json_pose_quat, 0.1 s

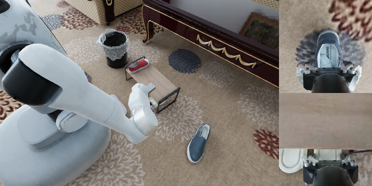R 464 -159 14, 31 -2 -95, -7 -100 0, 81. L 163 407 26, 22 27 -94, -77 64 0, 100. Camera 11 -527 1003, 39 42 -82, 74 -68 1
{"right": {"position": [0.464, -0.159, 0.014], "rotation": [0.004, 0.987, -0.035, 0.158], "gripper": 0.081}, "left": {"position": [0.163, 0.407, 0.026], "rotation": [0.159, -0.417, 0.892, 0.076], "gripper": 0.100}}

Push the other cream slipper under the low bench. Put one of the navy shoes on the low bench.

{"right": {"gripper": 0.041}, "left": {"position": [0.165, 0.413, 0.014], "rotation": [0.158, -0.420, 0.890, 0.080], "gripper": 0.061}}
